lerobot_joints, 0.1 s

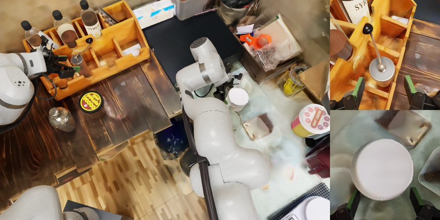R joints 38 70 -35 -50 3 96 120, 704 -161 60, -10 -56 -82, -99 17 0, 90. L joints -56 -31 80 -138 -18 160 73, 561 494 275, 65 -31 -69, -43 -90 1, 73. Camera 144 0 1051, 38 10 -92, 26 -97 0
{"right_j1.pos": 38.1, "right_j2.pos": 70.1, "right_j3.pos": -35.3, "right_j4.pos": -49.5, "right_j5.pos": 2.8, "right_j6.pos": 96.5, "right_j7.pos": 119.7, "right_grip.pos": 99, "left_j1.pos": -56.2, "left_j2.pos": -31.4, "left_j3.pos": 80.0, "left_j4.pos": -138.4, "left_j5.pos": -18.0, "left_j6.pos": 160.4, "left_j7.pos": 73.2, "left_grip.pos": 80}

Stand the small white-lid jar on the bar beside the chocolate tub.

{"right_j1.pos": 35.2, "right_j2.pos": 75.5, "right_j3.pos": -35.4, "right_j4.pos": -41.7, "right_j5.pos": 2.3, "right_j6.pos": 92.4, "right_j7.pos": 121.4, "right_grip.pos": 100, "left_j1.pos": -65.3, "left_j2.pos": -31.4, "left_j3.pos": 87.2, "left_j4.pos": -136.8, "left_j5.pos": -19.0, "left_j6.pos": 164.1, "left_j7.pos": 74.1, "left_grip.pos": 80}
